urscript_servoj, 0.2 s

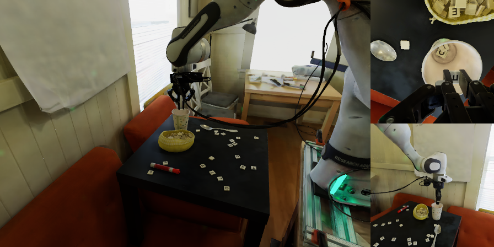R joints 9 31 -21 -104 15 133 32, 642 -119 138, 1 0 -100, 78 63 1, 17. Camera 206 666 520, 41 -78 -47, -88 -47 1
servoj([0.1515, 0.5383, -0.3707, -1.8136, 0.2652, 2.3226, 0.5506])
rq_move(205)

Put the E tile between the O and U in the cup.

servoj([0.1537, 0.5452, -0.3727, -1.7976, 0.2599, 2.2940, 0.5681])
rq_move(255)
